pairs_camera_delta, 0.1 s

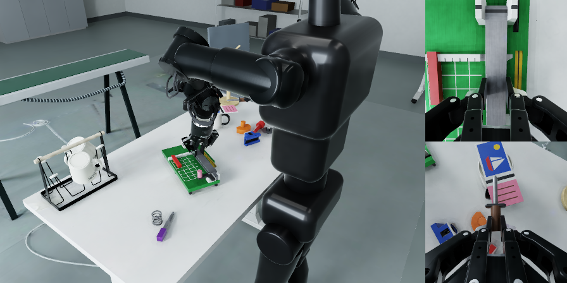R 149 -188 1400, -56 69 45, 6 -51 86, 16. L -52 40 1188, -12 69 72, 89 -24 38, 27. Camera 704, 0 -86 -52

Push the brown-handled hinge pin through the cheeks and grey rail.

R: position x=-20 y=+11 z=-22 rotation rx=+0.0 ry=-4.1 rz=-2.0 grip=-16 | L: position x=+0 y=+0 z=+0 rotation rx=+0.1 ry=-0.1 rz=+0.0
